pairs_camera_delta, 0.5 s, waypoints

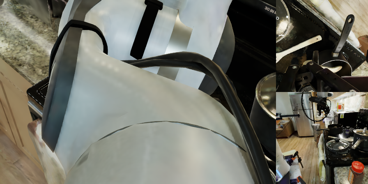R 5 32 726, -21 52 83, -97 -18 -13, 81. Camera 832, 0 -68 -74

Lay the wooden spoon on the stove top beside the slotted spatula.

position x=-11 y=-67 z=+141 rotation rx=-15.2 ry=-14.2 rz=-34.2 grip=-12
